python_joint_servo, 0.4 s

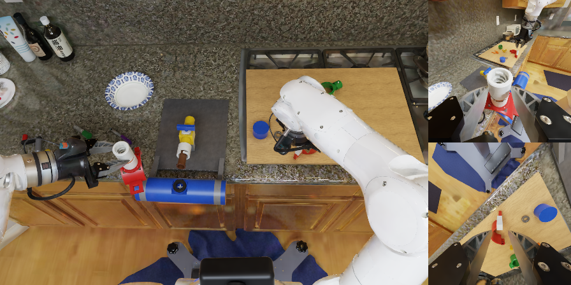R joints 66 -76 -67 -96 45 -12 62, 455 -196 171, 19 -18 -97, 71 71 0, 30. L joints 78 50 -55 -98 -105 -11 -73, 379 287 280, 43 -75 -51, -88 -48 -3, 43. Camera -12 0 1031, 49 6 -87, 0 -100 -7
right.servo_j([1.145, -1.328, -1.176, -1.671, 0.787, -0.206, 1.081])
right.gripper.move(0.030)
left.servo_j([1.353, 0.866, -0.968, -1.709, -1.840, -0.199, -1.281])
left.gripper.move(0.043)

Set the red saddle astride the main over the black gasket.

right.servo_j([1.144, -1.328, -1.177, -1.673, 0.787, -0.206, 1.080])
left.servo_j([1.453, 0.745, -1.111, -1.709, -1.736, -0.239, -1.335])
left.gripper.move(0.000)
